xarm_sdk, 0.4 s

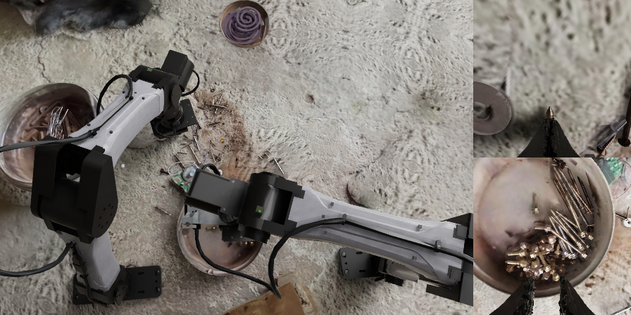R 126 35 138, 0 20 -98, 100 -6 -1, 20. L 362 152 13, -1 0 -100, 25 -97 -1, 3. Camera 85 27 794, 24 -2 -97, -9 -100 0
right.set_servo_cartesian([126.3, 34.7, 138.3, -179.5, -11.5, 86.3])
right.set_gripper_position(179)
left.set_servo_cartesian([361.7, 151.9, 13.1, -179.7, 0.4, 14.2])
left.set_gripper_position(24)

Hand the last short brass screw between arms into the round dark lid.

right.set_servo_cartesian([126.3, 34.7, 138.3, -179.5, -11.6, 86.3])
right.set_gripper_position(183)
left.set_servo_cartesian([362.2, 152.0, 73.1, -179.8, 0.2, 14.2])
left.set_gripper_position(0)
